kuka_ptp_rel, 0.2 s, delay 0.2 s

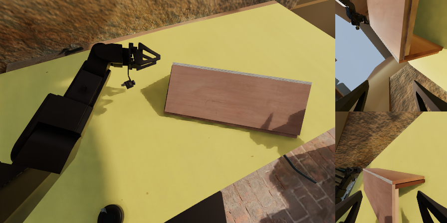R joints -9 50 -10 -48 -114 50 72, 520 -532 159, 72 67 -20, 35 -59 -73, 83. L joints 35 -16 -22 62 -89 28 70, 639 69 155, 14 -96 -23, 56 27 -79, 67. Torso joints 76. Base. Camera 219 26 519, 50 0 -87, 0 -100 0

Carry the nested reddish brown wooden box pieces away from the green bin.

R: GRIP(84.8)
L: GRIP(67.1)
